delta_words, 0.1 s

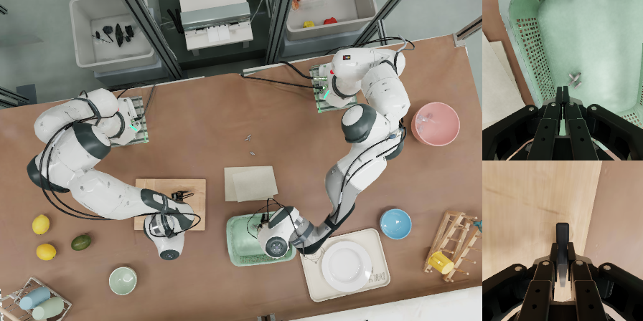R -283 1329 -55, -7 81 58, -12 -58 80, 12. L 88 1275 -190, -5 100 3, -10 3 -99, 4. Camera 1380, 0 100 8, 100 0 0

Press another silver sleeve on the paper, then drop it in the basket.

R left 7 up 14 away 5 tipright 1 close 12 L left 16 down 19 near 32 tipnear 2 cw 1 tipright 3 close 4
